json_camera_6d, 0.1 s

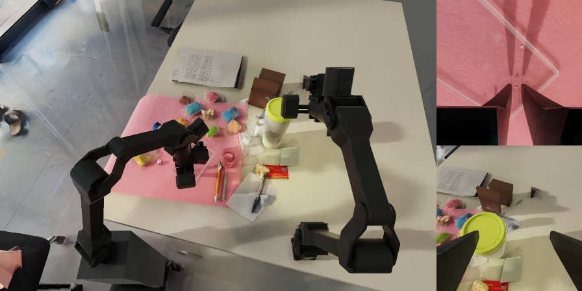R 263 -124 741, 1 -31 95, 100 0 -1, 86. L -116 91 922, 1 52 86, 15 84 -51, 11. Camera 856, 0 -51 -86
{"right": {"position": [0.263, -0.124, 0.741], "rotation": [-0.001, -0.949, -0.315, 1.000, 0.002, -0.010], "gripper": 0.086}, "left": {"position": [-0.116, 0.091, 0.922], "rotation": [0.988, -0.133, 0.075, 0.153, 0.845, -0.512], "gripper": 0.011}}

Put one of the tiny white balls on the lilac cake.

{"right": {"position": [0.263, -0.124, 0.741], "rotation": [-0.001, -0.949, -0.315, 1.000, 0.002, -0.010], "gripper": 0.086}, "left": {"position": [-0.116, 0.092, 0.925], "rotation": [0.988, -0.134, 0.075, 0.154, 0.845, -0.512], "gripper": 0.011}}
